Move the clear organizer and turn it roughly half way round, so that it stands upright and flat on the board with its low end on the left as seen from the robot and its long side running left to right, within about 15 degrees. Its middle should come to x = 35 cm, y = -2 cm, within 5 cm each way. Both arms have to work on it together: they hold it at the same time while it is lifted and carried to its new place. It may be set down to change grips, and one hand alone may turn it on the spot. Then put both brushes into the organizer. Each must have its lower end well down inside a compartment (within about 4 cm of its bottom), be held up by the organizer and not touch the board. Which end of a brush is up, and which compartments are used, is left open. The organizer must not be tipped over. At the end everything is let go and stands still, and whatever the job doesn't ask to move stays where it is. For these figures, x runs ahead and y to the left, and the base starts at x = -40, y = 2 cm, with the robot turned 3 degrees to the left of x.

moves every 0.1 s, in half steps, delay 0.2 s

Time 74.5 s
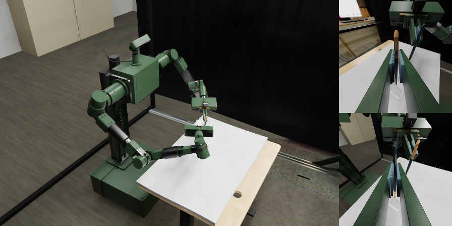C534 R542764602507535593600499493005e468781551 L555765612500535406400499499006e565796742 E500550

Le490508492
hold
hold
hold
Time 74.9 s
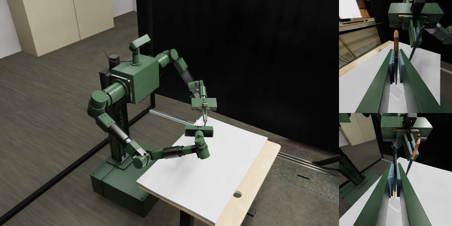C534 R542764602507535594600500493005e468781552 L554764612500534406400499499006e565796740 E500550

R500510500 L497508499513500499494
R498522501501500502496 L497518499525500499494
R498526501 L499518498514500501494
R500526500 L500520500
R500524500 L500524500e473526505
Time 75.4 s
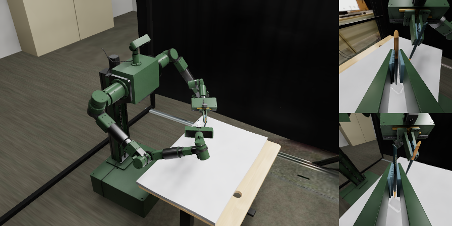C534 R542766602506534594600500493005e468782552 L555767612501543410400500499006e567793737 E500550

R500524500 L500524500e471528502
R500524500 L498524501
R500526500 L498524501
R500526500 L500524500
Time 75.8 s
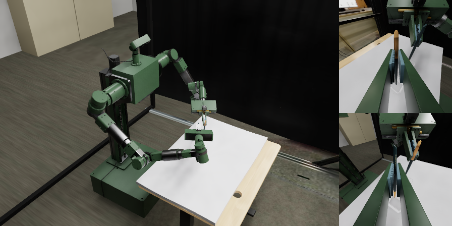C534 R542772603506534594600501493005e466785553 L554772612500544410400499499006e564796738 E500550

R500526500 L500524500
R500524500 L500524500e475522506
R500524500 L500524500e473522505
R500524500 L498524501
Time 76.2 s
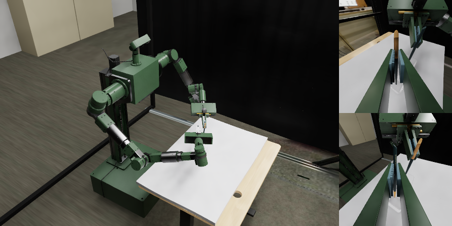C534 R542777603506534594600501493005e464787553 L554777612500544410400499499006e561799740 E500550

R498526501 L498526501
R498524501 L500526500
R500524500 L500524500
R500526500 L500524500
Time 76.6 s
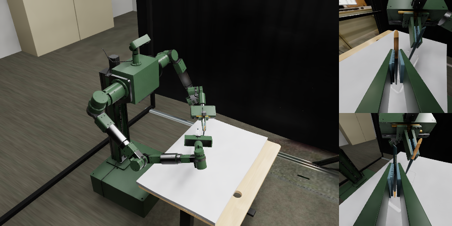C534 R542782603506534594600501493005e463788554 L554782612500544410400499499006e557803742 E500550

R500526500 L500524500e478516506
R500524500 L498524501e475516506
R500524500 L498524501
R500518500e498506513 L500518500
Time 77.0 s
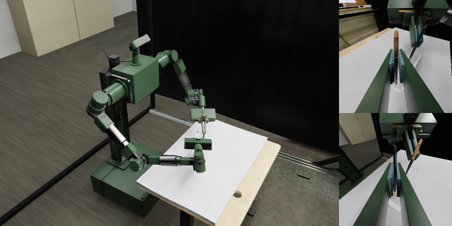C534 R542788603506534594600501493005e462790554 L554788612500544410400499499006e554805744 E500550

R500512500e500506512 L500512500
R500504500502500499532 L500506500500502500530
R500500500500500500532 L500500500500500500530
R500500500500500500520 L500498500500500500519e492504495
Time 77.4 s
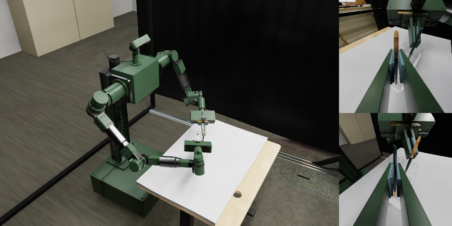C534 R542791602507534594600501493011e461791556 L554791612500544410400499499012e551807745 E500550

hold
hold
hold
hold
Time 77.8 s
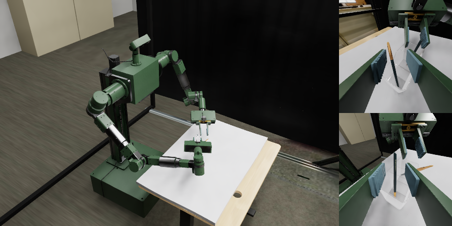C534 R542792602507534594600501493036e461791556 L554791612500544410400499499036e551807745 E500550

R499492491 L501492509
R499486484 L501486516
R499486479 L500482519
R499484479 L501482521
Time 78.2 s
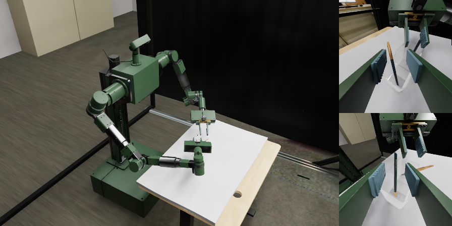C534 R542791602506534594600501493036e461791555 L554790612500544410400499499036e551807746 E500550

R499484479 L501484521
R499484479 L500484519
R498484478 L500482519
R498482478 L500482519
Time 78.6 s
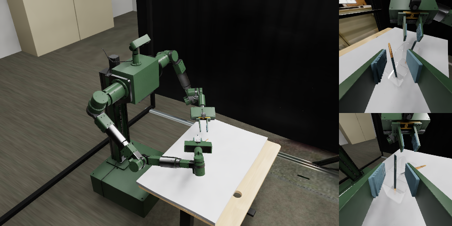C534 R542788598506534594600501493036e462789553 L554787617500544410400499500036e553806748 E500550

R498480482500500500516 L501480516499500498515
R499478487500500500516 L501476513500500500515
R499476491500500500525 L501474509500500500526
R500476493500500500521 L499474506500500500521
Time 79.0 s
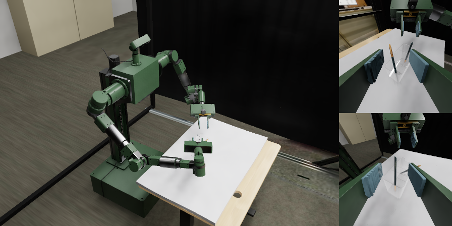C534 R541785594506534594600501493050e462787551 L554783620500544410400499500049e554805749 E500550

R500474496500500500515 L499474503500500500515
R501472497500500500507 L501472502500500500507
R500484500 L501482502
R500496500 L500494500
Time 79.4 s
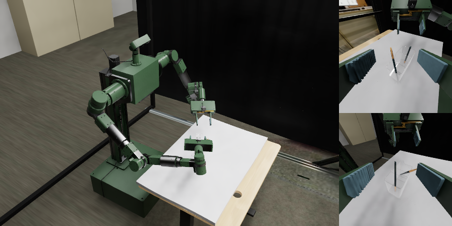C534 R541780592506534594600501493079e464785550 L554778622500544410400499499078e557803748 E500550

hold
hold
hold
hold
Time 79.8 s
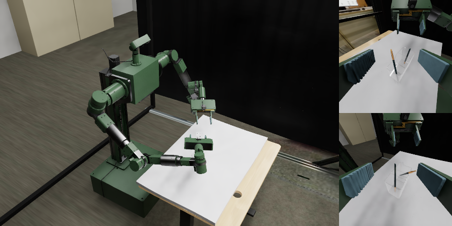C534 R541778592506534594600501493081e464784549 L554776622500544410400499499080e558802747 E500550

hold
hold
hold
hold
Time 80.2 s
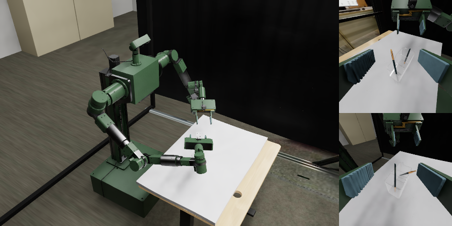C534 R541778592506534594600501493081e464784549 L554776622500544410400499499080e558802747 E500550

hold
hold
hold
hold
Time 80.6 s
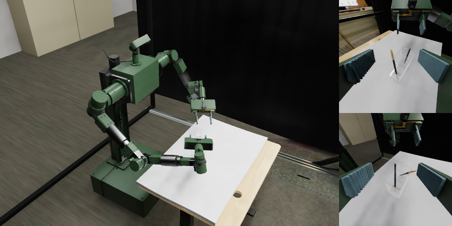C534 R541778592506534594600501493081e464784549 L554776622500544410400499499080e558802747 E500550

done
